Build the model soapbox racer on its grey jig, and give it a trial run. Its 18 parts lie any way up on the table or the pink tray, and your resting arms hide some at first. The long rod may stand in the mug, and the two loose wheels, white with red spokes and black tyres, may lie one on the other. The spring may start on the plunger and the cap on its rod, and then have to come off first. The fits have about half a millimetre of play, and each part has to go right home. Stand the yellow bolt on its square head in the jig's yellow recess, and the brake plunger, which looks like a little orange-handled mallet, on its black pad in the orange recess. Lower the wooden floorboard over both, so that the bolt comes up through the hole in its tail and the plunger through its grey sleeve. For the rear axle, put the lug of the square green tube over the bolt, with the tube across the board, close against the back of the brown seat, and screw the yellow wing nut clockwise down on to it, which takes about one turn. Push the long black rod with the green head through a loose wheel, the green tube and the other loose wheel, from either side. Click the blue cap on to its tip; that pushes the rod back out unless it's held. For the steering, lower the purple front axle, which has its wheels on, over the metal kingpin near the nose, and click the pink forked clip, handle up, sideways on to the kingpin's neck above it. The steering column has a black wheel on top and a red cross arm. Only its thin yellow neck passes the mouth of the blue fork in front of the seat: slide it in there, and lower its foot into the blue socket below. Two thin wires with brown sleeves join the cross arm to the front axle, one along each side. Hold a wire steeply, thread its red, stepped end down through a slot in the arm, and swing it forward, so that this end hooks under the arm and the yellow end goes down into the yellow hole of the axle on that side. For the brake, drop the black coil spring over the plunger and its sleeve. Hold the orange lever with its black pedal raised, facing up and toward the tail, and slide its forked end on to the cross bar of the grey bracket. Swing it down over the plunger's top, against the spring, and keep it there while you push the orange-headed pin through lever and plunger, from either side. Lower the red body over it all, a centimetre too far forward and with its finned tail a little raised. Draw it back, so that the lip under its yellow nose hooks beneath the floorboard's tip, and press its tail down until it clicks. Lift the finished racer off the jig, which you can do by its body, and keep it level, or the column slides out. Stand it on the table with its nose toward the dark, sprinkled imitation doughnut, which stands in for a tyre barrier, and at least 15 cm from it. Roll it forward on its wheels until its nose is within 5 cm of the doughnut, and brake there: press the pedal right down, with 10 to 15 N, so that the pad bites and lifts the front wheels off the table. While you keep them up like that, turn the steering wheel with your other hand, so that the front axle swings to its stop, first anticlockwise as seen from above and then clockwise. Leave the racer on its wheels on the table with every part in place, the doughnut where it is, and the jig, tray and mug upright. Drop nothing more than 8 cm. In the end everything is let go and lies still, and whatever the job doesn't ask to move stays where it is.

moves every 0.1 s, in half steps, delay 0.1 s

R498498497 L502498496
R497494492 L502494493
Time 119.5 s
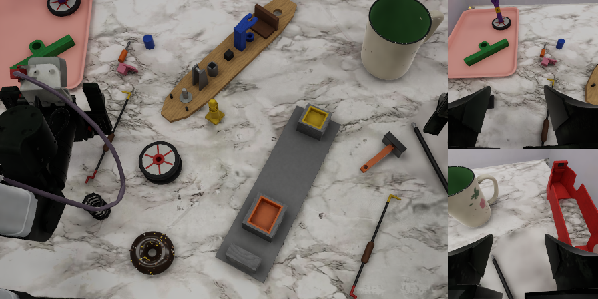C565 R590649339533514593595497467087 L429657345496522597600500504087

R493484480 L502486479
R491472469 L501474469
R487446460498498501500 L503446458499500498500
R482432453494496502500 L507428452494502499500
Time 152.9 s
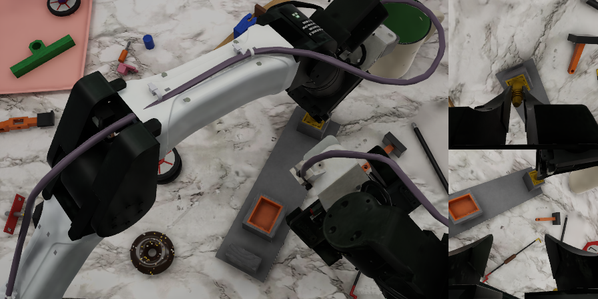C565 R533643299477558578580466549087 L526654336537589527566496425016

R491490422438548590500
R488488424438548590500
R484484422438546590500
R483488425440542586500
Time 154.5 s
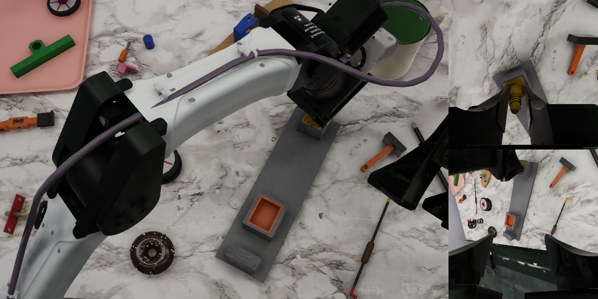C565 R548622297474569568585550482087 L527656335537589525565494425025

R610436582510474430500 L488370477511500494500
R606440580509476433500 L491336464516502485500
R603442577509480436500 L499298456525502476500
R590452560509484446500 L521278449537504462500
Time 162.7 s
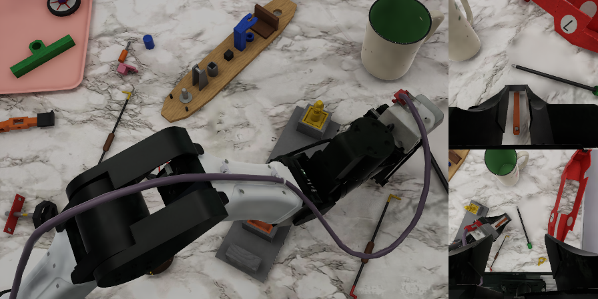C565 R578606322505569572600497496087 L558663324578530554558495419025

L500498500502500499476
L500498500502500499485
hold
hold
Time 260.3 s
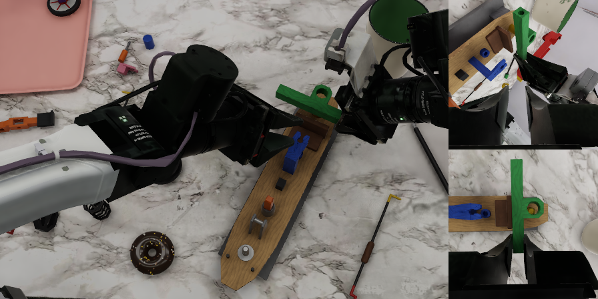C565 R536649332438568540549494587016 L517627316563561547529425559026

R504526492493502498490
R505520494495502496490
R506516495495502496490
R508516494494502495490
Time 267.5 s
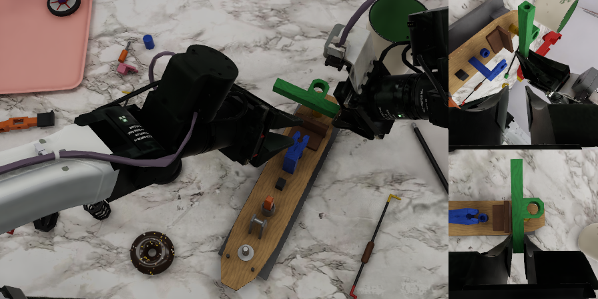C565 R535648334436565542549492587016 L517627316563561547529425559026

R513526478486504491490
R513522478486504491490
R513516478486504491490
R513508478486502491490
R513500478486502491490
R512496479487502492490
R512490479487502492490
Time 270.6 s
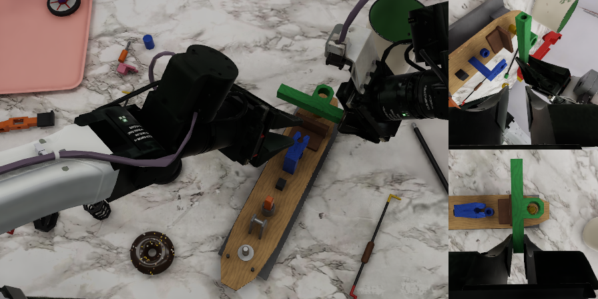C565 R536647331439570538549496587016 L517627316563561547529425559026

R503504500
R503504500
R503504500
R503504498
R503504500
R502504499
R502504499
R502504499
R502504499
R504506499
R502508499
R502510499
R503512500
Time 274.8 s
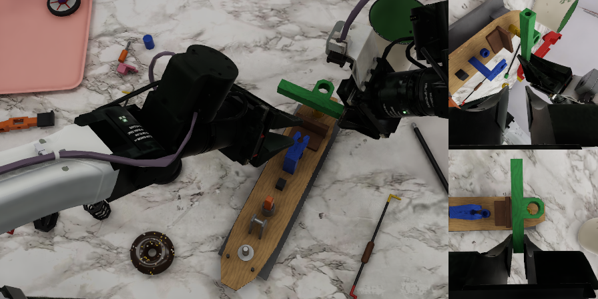C565 R536647333439568540549494587016 L517627316563561547529425559026

R506530491492502499490
R506530491492502499490
R506532488492502499490
R504534485492500499490
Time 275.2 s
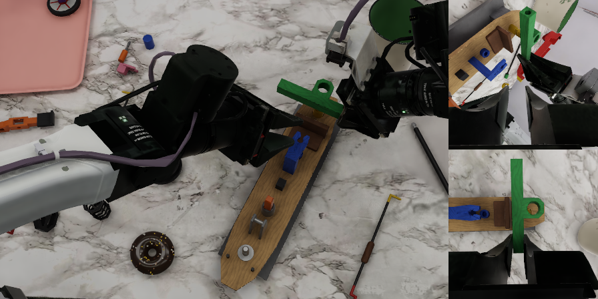C565 R536647333439568540549494587016 L517627316563561547529425559026

R500536483492500499490
R498538481492500499490
R498538481492500499490
R501536484492500499490
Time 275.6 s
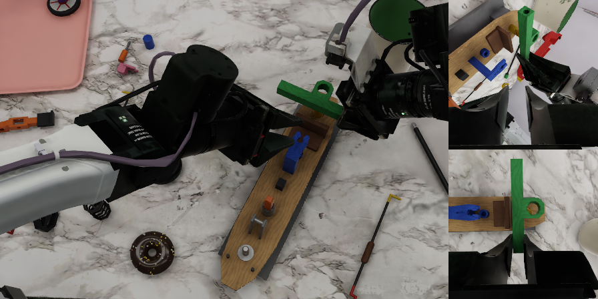C565 R536648333439568540549493587016 L517627316563561547529425559026

R501534484492500499490
R501534484490500497490
R502534483490500497490
R502534483490502497490
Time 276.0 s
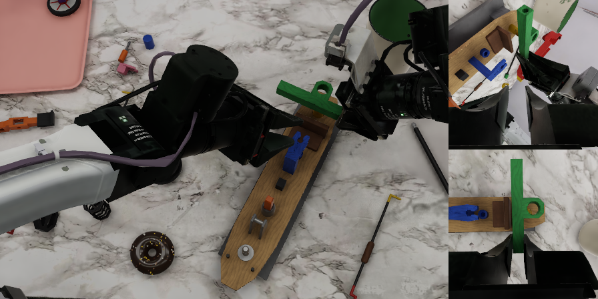C565 R536648333438568540549493587016 L517627316563561547529425559026

R502534483490502497490
R502534483490500497490
R504532482488502497490
R506532481486502495490
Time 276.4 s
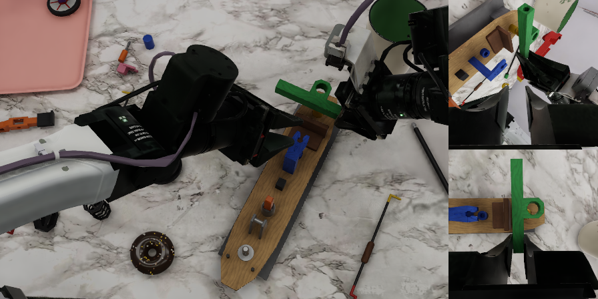C565 R535648334437566541549492587016 L517627316563561547529425559026

R509532478486502495490
R510532477487504492490
R510532477487504492490
R512532476484504492490
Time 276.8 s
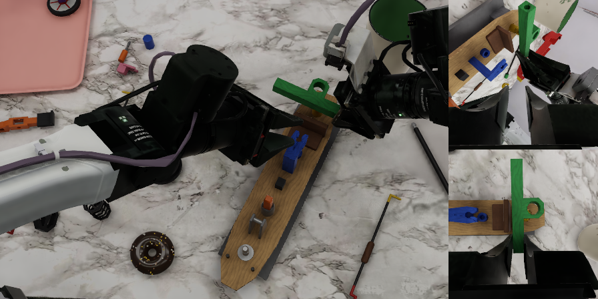C565 R535648334436565541548492587016 L517627316563561547529425559026

R512530476484504492490
R514530475484504492490
R514532475484504492490
R500500500500500500490
hold
hold
hold
hold
R500500500
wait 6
R499502498
R500504497
R501510494
R502516493494500499490
R504522489493500498490
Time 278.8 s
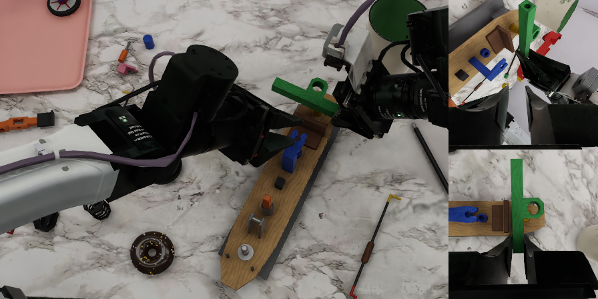C565 R534648334436564542548491587016 L517627316563561547529425559026

R506528488490502497490
R508536484489502496490
R511542482488502494490
R512548479485504494490
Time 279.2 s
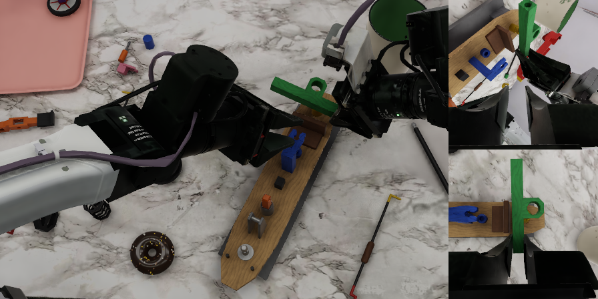C565 R534648335435564542547491588016 L517627316563561547529425559026

R515554476484504492490
R513552478484504492490
R515552474484504492490
R515552471481504492490
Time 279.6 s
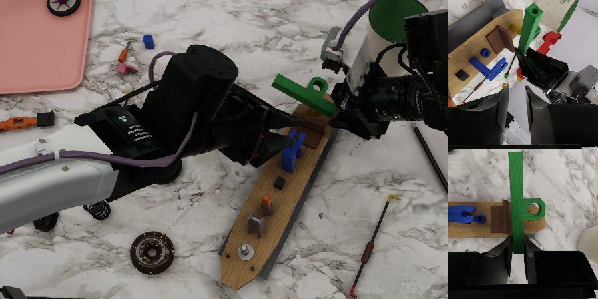C565 R534650335435564542547491588016 L517627316563561547529425559026

R515552471481504492490
R517554470481504492490
R519556468480504490490
R519556468480504490490
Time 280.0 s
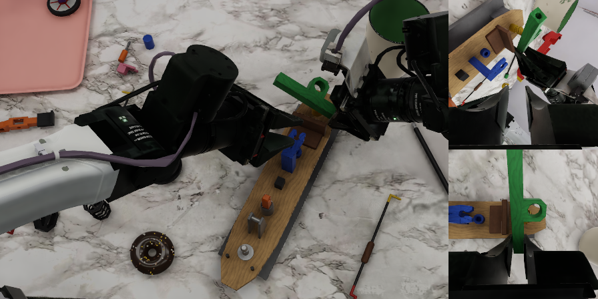C565 R534651335435563542547490588016 L517627316563561547529425559026

R519556468480504490490
R517554467480504490490
R517552467480504490490
R519550466480504490490
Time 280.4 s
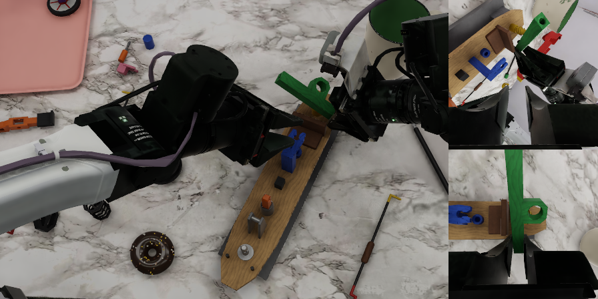C565 R534652335435563542547490588016 L517627316563561547529425559026

R519548466480504490490
R519546466480506490490
R519546466480506490490
R519546466480504490490
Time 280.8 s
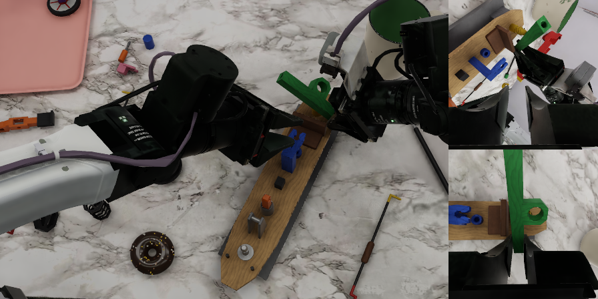C565 R534653335435563542547490588016 L517627316563561547529425559026

R519546466478504491490
R519544466478504491490
R519544466478504491490
R519544466478504491490
R519544466478504491490
R519544466478504491490
R519544466478504491490
R521542464478504491490
R521542464478504491490
R500500500500500500490
hold
hold
hold
hold
hold
R500500500
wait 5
R502498499
R503496498
R505492496497500500490
R508488494496502498490
R510482490493502498490
R513476488492502496490
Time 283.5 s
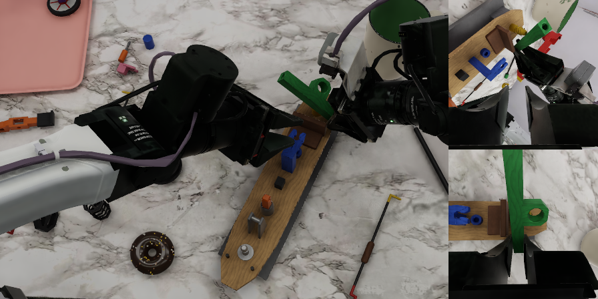C565 R534653335435564542547490588016 L517627316563561547529425559026

R514470485489502496490
R514464485492502496490
R512458486493502498490
R508444497
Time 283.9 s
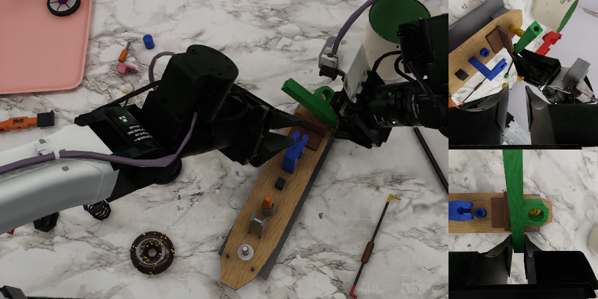C565 R536655331440571536549497587016 L517627316563561547529425559026

R500430510509500506490
R499430508509500506490
R497430510510498507490
R494432512512498509490
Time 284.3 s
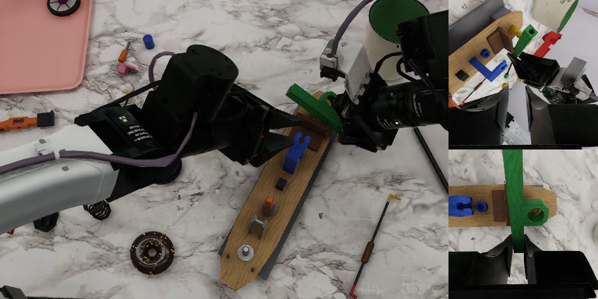C565 R538654329443575534550499587016 L517627316563561547529425559026

R492434513514496512490
R491436514516496511490
R489436516517496512490
R489436516517496512490
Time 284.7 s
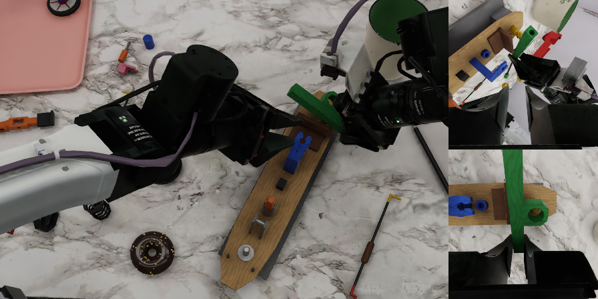C565 R538654329444576533550499586016 L517627316563561547529425559026

R489436516517496512490
R489440516515496514490
R487452522516496511490
R488472521512498509490
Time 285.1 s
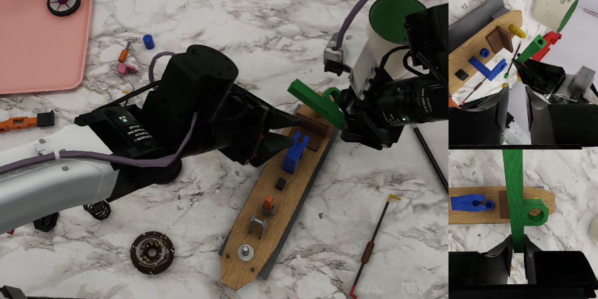C565 R537648329441573535549498587016 L517627316563561547529425559026

R495492514507500502490
R498500511
R501502512
R500502510
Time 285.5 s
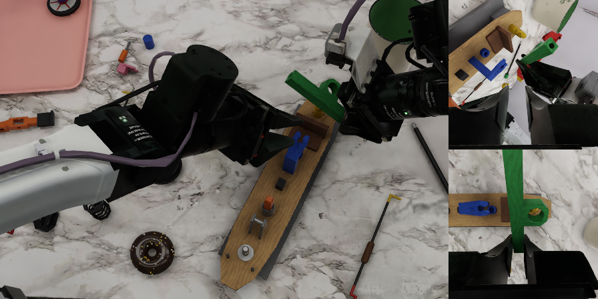C565 R536646330439571536548498587016 L517627316563561547529425559026

R500502507
R502504503
R503506500
R503508498
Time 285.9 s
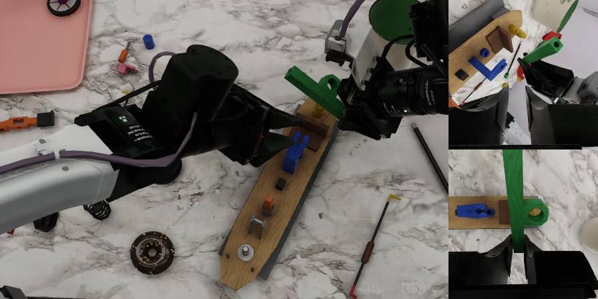C565 R536645331439569538549496587016 L517627316563561547529425559026

R503508498
R503508498
R503508498
R504510492494500495490
R506512488490500490490
R506512485485500484490
R509512486480500477490
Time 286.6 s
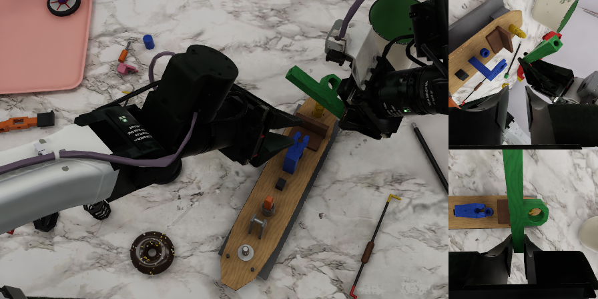C565 R537646331440571538549495587016 L517627316563561547529425559026

R506506488479500473490
R502504486478498471490
R503506480477498470490
R506506478476498468490
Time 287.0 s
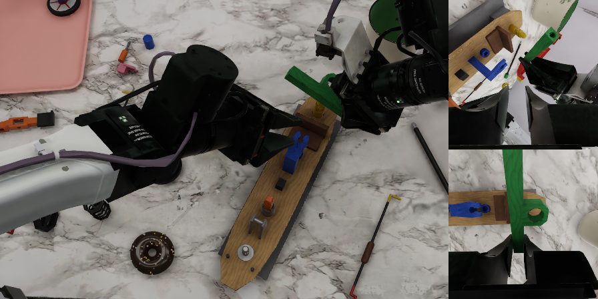C565 R537645332448579534550496587016 L517627316563561547529425559026

R508506477475500466490
R508506477473500468490
R508504477473500468490
R509504476473500468490
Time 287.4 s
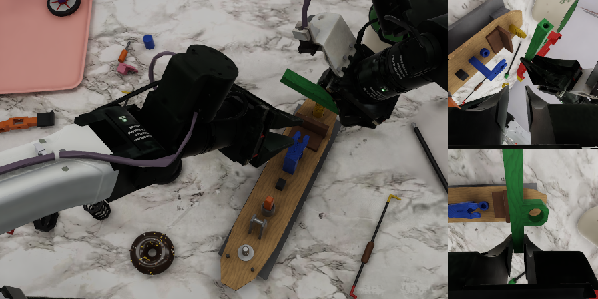C565 R538645332459587527549496587016 L517627316563561547529425559026

R508504477475500471490
R506504478478500474490
R504508479483500480490
R501510482488500487490
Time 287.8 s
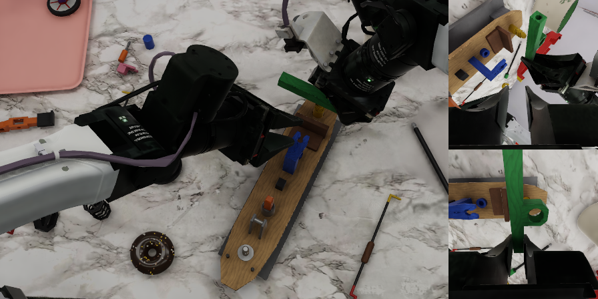C565 R538645332469593521548496588016 L517627316563561547529425559026

R501512482490500490490
R500512483491500494490
R500514483491500494490
R498514481491500494490
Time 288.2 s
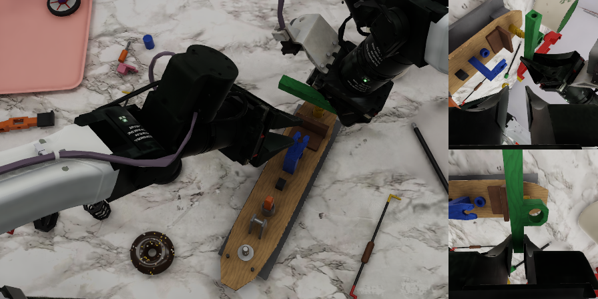C565 R538646332471594520548496588016 L517627316563561547529425559026

R498514481491500494490
R498514481491500494490
R498514481491500494490
R498512481492500496490
R498512481492498496490
R500512483492498496490
R502510483492500496490
R505508486493500498490
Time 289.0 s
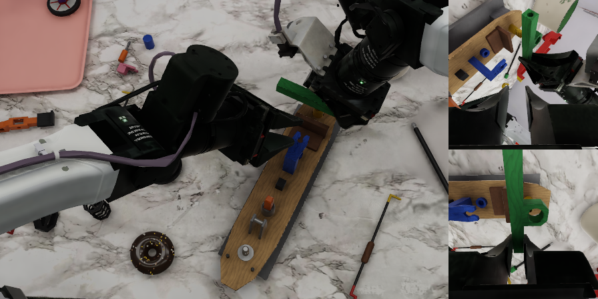C565 R537647331472594519548497588016 L517627316563561547529425559026

R504504489
R504502495
R502502496
hold
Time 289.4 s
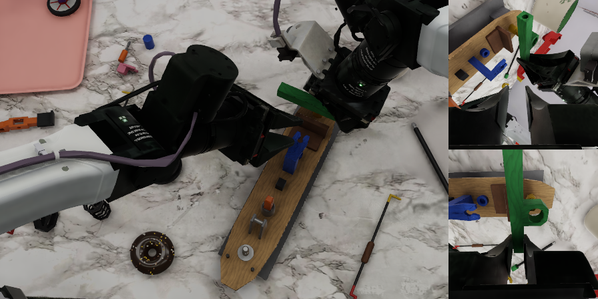C565 R538647330473595517548498588016 L517627316563561547529425559026

hold
hold
hold
hold
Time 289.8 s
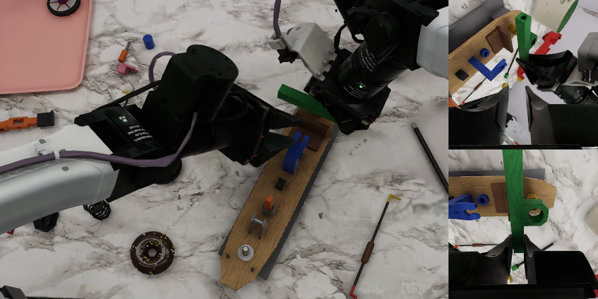C565 R538648330473595516548499588016 L517627316563561547529425559026

hold
R500500503
R500504503
R498508504503500500490
R498512504
R496512505
R496508508
R498506507
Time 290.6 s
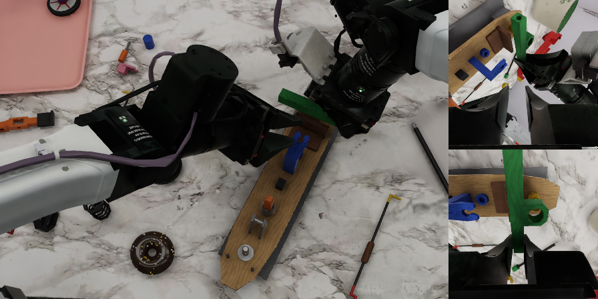C565 R538650329474595515548499588016 L517627316563561547529425559026

R498502504
R496500505
R496498505
R498498504
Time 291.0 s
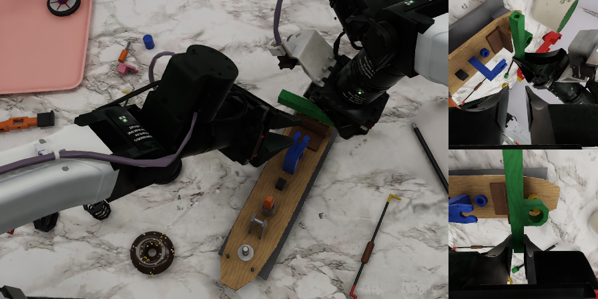C565 R538651329474595516548499588016 L517627316563561547529425559026

R498498504
R498498504
R498496504
R498496504
R498496504
R498496504
R498496504
R498496504
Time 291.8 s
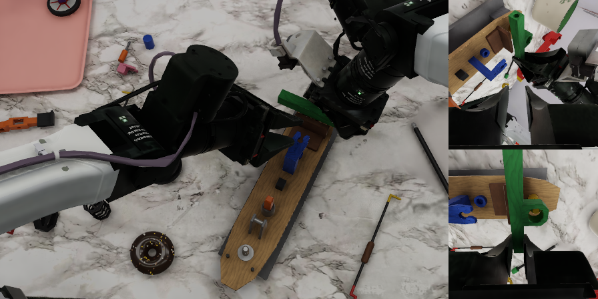C565 R538651329473595516548499588016 L517627316563561547529425559026

R500496503
R500496503
R498496501
R500496503
R500496503
R500496503
R501496504
R502496506
R502496506
R502496506
R502496506
R502496506
R502496506
R502496506
R502496506
R501496504
R501498504
hold
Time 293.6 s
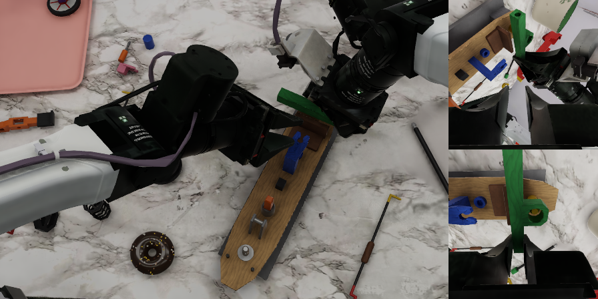C565 R538650330473595517548498588016 L517627316563561547529425559026

hold
hold
hold
hold
hold
R502502499
hold
R500502497
hold
R500502497
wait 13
R502502496499502498490
R502500496
R502502496
R502502496
R502504496
R502506496
R502508496496502498490
R504510495
R504512495
R502514496
R502514496
R502514496
R502514496
R502514496
R502514496
R500512497
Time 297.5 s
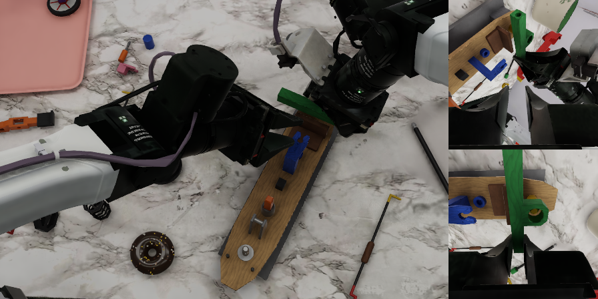C565 R538651330473595517547498588016 L517627316563561547529425559026

R500510500
R500508500
R501506502
R503506500
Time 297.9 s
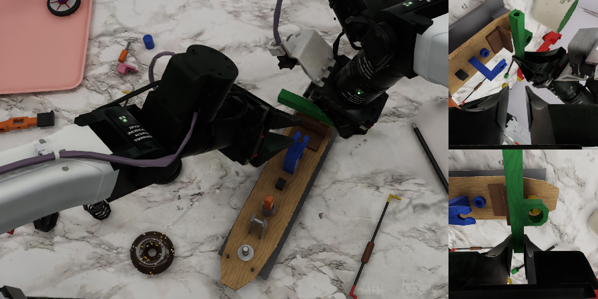C565 R538651330474595516548498588016 L517627316563561547529425559026

R503506500
R500506500
R500506500
R500506500
R502506499
R502506499
R503506498
R503506498
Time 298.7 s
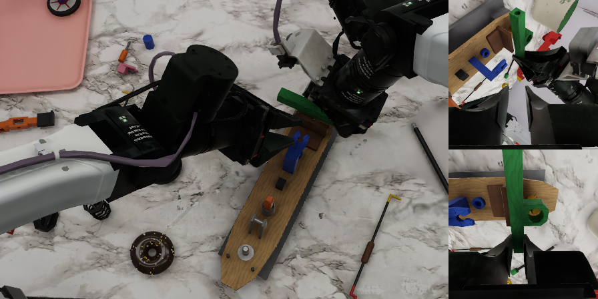C565 R538651330473595517548498588016 L517627316563561547529425559026

R504506495
R502506496
R502504496
R504504495
R502504493
R501502494
R502504493496498498490
R502506493
R504506495
R501508494495498496490
R504510495495500496490
R504510495495500496490
R505506496
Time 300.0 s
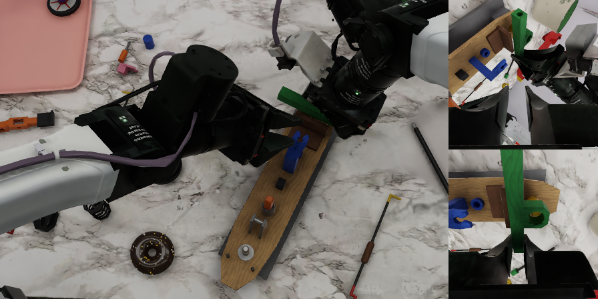C565 R538653330474595515548499588016 L517627316563561547529425559026

R502490499
R500476500
R500476500
R500476500
R500476500
R500478500
R501478502
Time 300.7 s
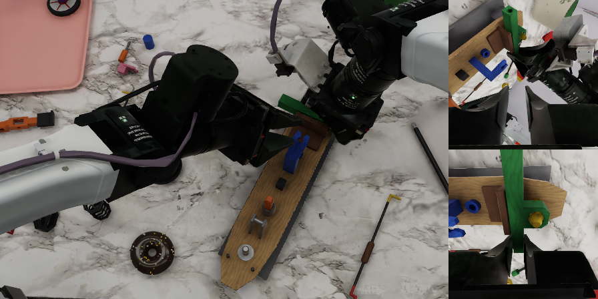C565 R539656329476596512548501588016 L517627316563561547529425559026

R500482503
R498488504
R495496504
R495498504
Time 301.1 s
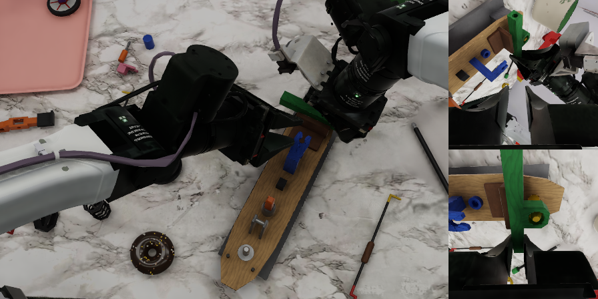C565 R539654329476596514548500587016 L517627316563561547529425559026

R496500505
R496500505
R496500505
R496500505
R496500505
R496498505
R496500505
R498500504
R497502502
hold
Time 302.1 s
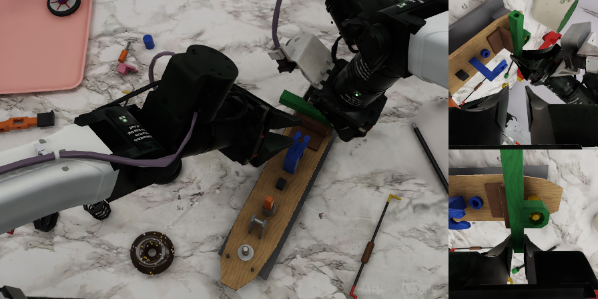C565 R539653329475596514548500587016 L517627316563561547529425559026

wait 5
R497502502
R495502504
R495504504500498500490
R495506504
R497508502
R497512502497498500490
R498512501
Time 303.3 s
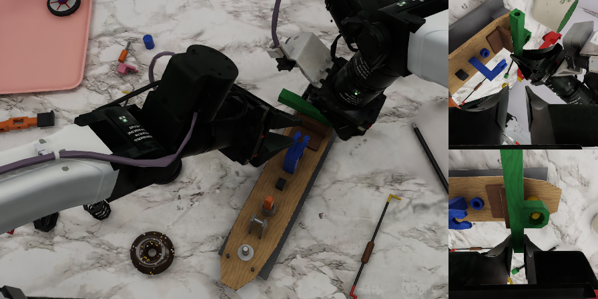C565 R538653330475596514548500588016 L517627316563561547529425559026

R498514501
R500514500498498497490
R500512500
R500512500
